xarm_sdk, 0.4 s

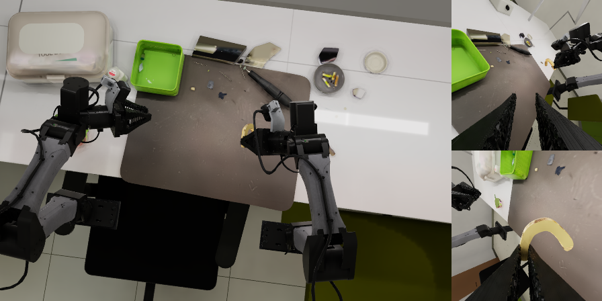R 236 -128 160, 2 77 -63, 18 -63 -76, 11. L 270 139 183, 27 -87 -42, -60 -49 63, 32. Camera 49 -103 1337, 13 2 -99, 13 -99 0
right.set_servo_cartesian([235.7, -127.7, 159.9, -129.8, -9.0, 5.6])
right.set_gripper_position(104)
left.set_servo_cartesian([269.6, 139.0, 182.7, 123.8, -40.9, -6.3])
left.set_gripper_position(293)

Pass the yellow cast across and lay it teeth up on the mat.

right.set_servo_cartesian([238.5, -61.6, 204.1, -104.0, -9.9, 2.0])
right.set_gripper_position(0)
left.set_servo_cartesian([270.8, 76.1, 175.0, 101.0, -48.1, -2.3])
left.set_gripper_position(290)
